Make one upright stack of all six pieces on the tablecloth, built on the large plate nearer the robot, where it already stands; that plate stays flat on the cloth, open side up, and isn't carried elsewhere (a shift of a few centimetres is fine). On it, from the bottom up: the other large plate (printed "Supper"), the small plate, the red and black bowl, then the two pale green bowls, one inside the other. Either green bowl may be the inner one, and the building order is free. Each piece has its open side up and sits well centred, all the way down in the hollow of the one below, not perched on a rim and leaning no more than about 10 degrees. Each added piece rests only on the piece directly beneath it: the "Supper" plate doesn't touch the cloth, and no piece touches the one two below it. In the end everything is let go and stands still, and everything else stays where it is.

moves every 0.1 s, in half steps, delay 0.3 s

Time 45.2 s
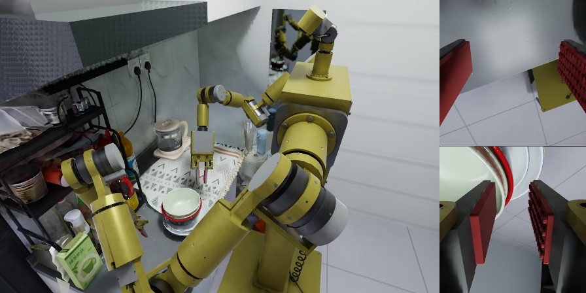C534 R482669436498582443596516521027e539627529 L436669360512598519559478578059e467625299

R493484595500500500518
R495488578500500500510
R496492549500502500509
R497496525500502500505
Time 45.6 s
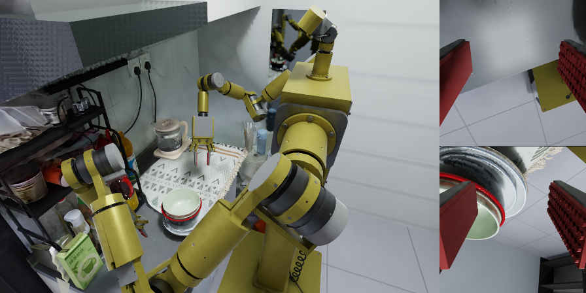C534 R480665460498582442597516520051e542625541 L436669360512598519559478578059e467625299

R499498509
hold
hold
hold
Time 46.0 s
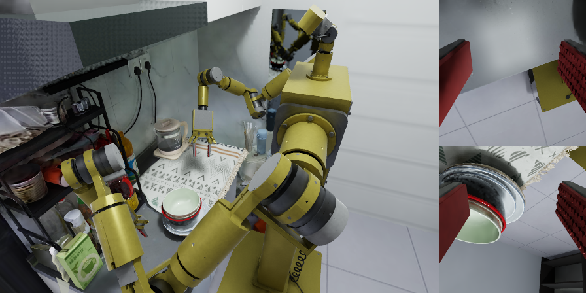C534 R480664466498581442597516519058e543624546 L436669360512598519559478578059e467625299

R500500483503498501500
R499500466504494500500
R499500438507490501500
R497500417510488504500
R498500399510486504500
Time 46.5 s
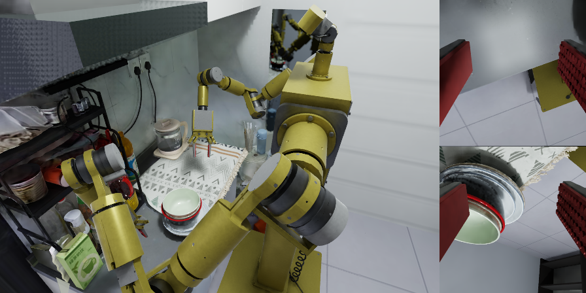C534 R480664464499582443596516521058e541623543 L436669360512598519559478578059e467625299

R498500393512484504500
R498498404510486504500
R497498419508488503500
R499498449505492502500
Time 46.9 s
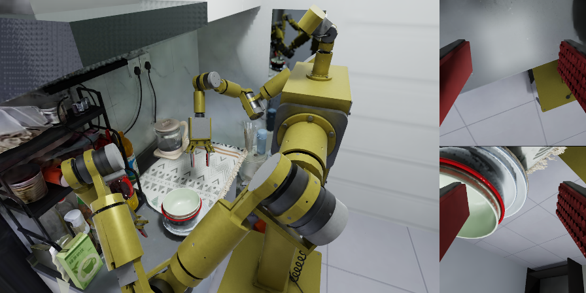C534 R479664444502587451593516532058e534618530 L436669360512598519559478578059e467625299

R500498474
R500500489
Re496490502
Re496490502
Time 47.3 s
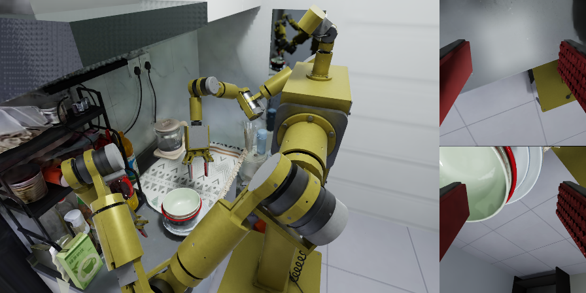C534 R479664432503589455591516538058e530612519 L436669360512598519559478578059e467625299

hold
hold
hold
R501516491502498499487
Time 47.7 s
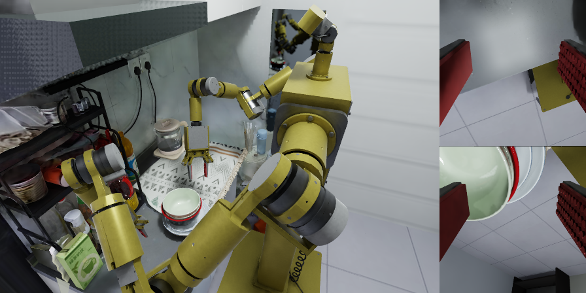C534 R479664431503589455591517539058e529611518 L436669360512598519559478578059e467625299

R500534483502498499487
R497542477500500500476
R499544477500500500488
R502538480502500499488
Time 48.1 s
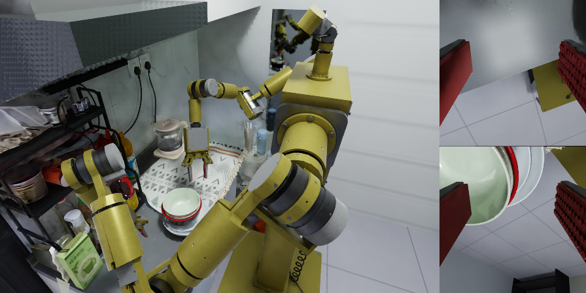C534 R478668430503589456591516539043e530612517 L436669360512598519559478578059e467625299

R502534484
R502528484500500500493
R503526486500500500495
R501514493500500500475
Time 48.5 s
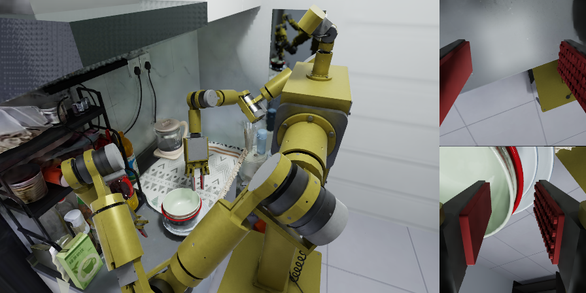C534 R478676426503590456591516539027e530614514 L436669360512598519559478578059e467625299

R500504500500500500478
R500500500500500500489
R500500500500500500495
hold
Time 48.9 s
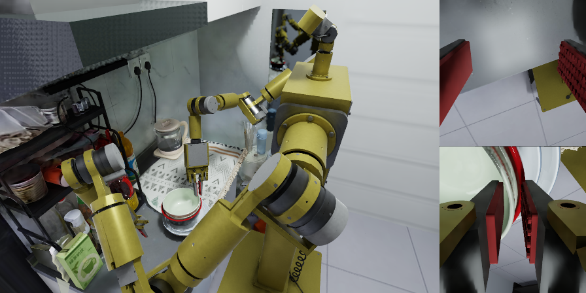C534 R478679424503590456591516539005e531615512 L436669360512598519559478578059e467625299

hold
R504500498
R509500496
R512500493
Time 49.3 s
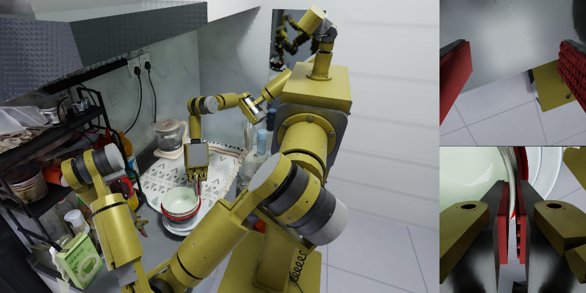C534 R478679424503590456591516539004e531616512 L436669360512598519559478578059e467625299

R512500493
R511500495
R511502495e508518493
R507502495e507516491
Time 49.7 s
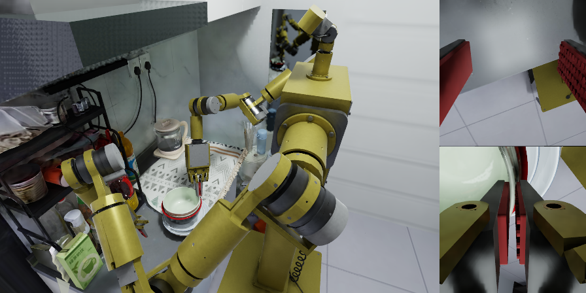C534 R480679422503590456591516539004e531617512 L436669360512598519559478578059e467625299

R503500497
hold
hold
R504500494
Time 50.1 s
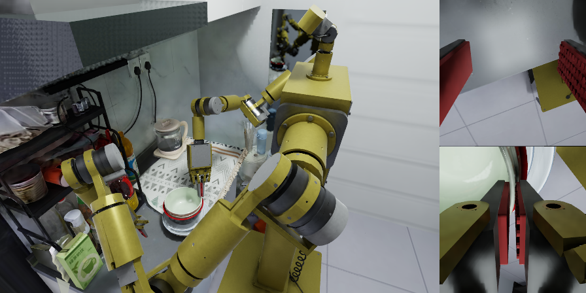C534 R481679422502590456591517539003e532619512 L436669360512598519559478578059e467625299

R511500489
R514500486
R516500485
R514500486
R512500487
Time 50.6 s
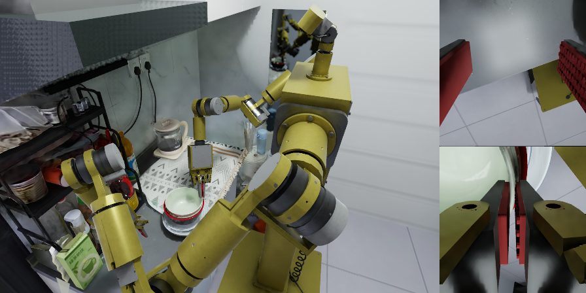C534 R483679420502590456591516538003e532619511 L436669360512598519559478578059e467625299

R506500493
hold
hold
hold
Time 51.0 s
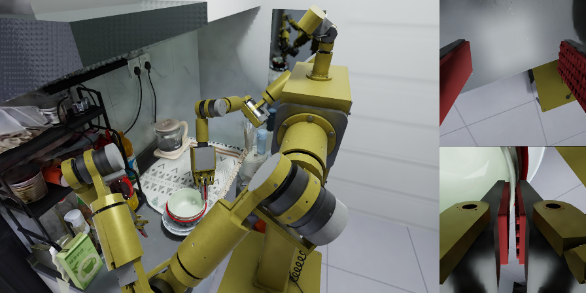C534 R485680418503590456591516538003e532619511 L436669360512598519559478578059e467625299

R492500501
R484500504
R483498505
R484500504
R491500504
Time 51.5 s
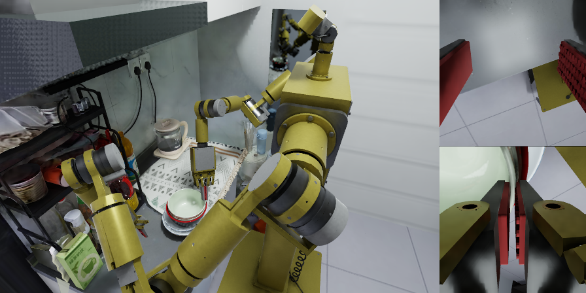C534 R485680418504590456591516539003e532618511 L436669360512598519559478578059e467625299

hold
hold
hold
R494500502
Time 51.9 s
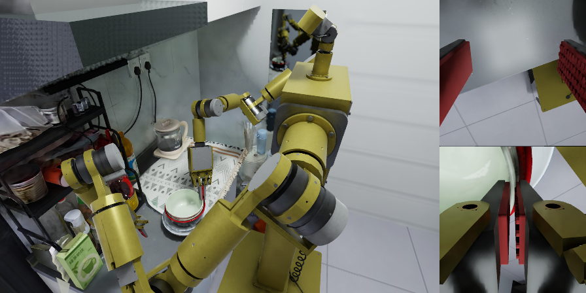C534 R483679418504590456591516539003e531615511 L436669360512598519559478578059e467625299

R489500505
R493500505500500500514
R497500503500500500508
R498500501500500500511
hold
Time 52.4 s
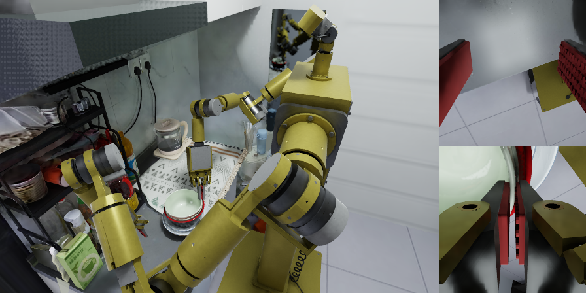C534 R482679419504590456591516539004e530614512 L436669360512598519559478578059e467625299

R499482507
R499466518
R498458527e502504510
R496456532e503504512
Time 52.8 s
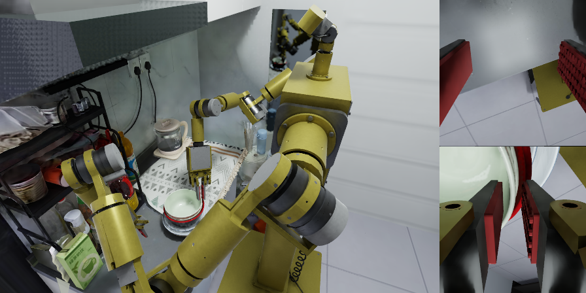C534 R481679420503590456590516540013e530614512 L436669360512598519559478578059e467625299

R498464553498500501512
R495472578500500500512
R491478599500502500521
R492480609500502500515
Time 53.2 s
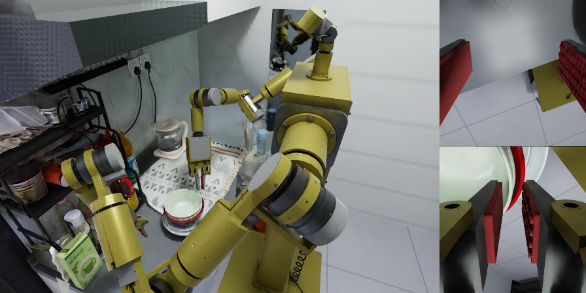C534 R481670428503590456590516540016e530613518 L436669360512598519559478578059e467625299

R492484618500502500523
R491482611500500500515e519504562
R492486596500500500518e515502548
R493486574500502500510
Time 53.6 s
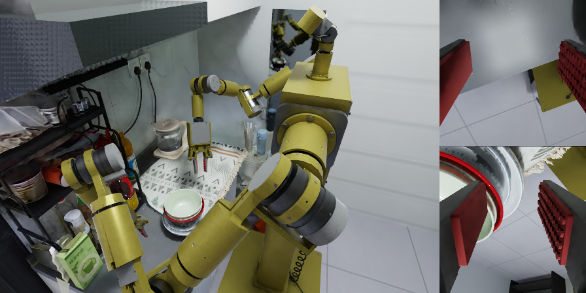C534 R480665450503590456590516540040e532613531 L436669360512598519559478578059e467625299

R496494549500502500509
R497496525500500500505
R500498511
hold
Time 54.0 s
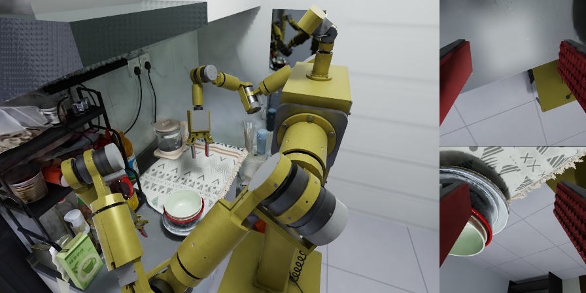C534 R478662467503590456591516539056e535613540 L436669360512598519559478578059e467625299

hold
hold
hold
hold
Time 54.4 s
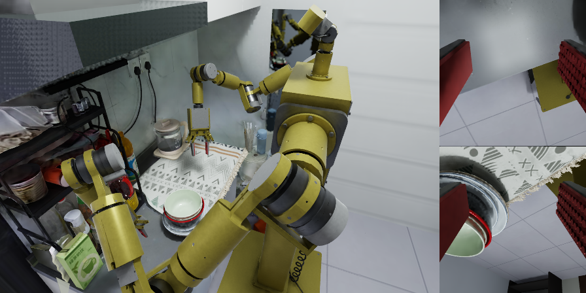C534 R479662468503590456590516540058e535613542 L436669360512598519559478578059e467625299

hold
hold
hold
hold
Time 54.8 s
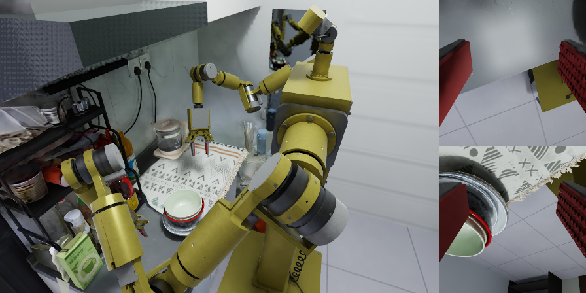C534 R479662468503590456590516540058e535613542 L436669360512598519559478578059e467625299

hold
hold
hold
hold
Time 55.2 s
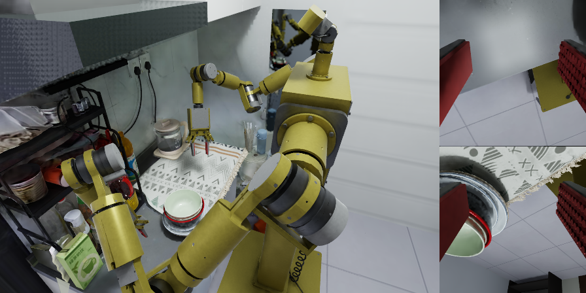C534 R479662468503590456590516540058e535613542 L436669360512598519559478578059e467625299

done
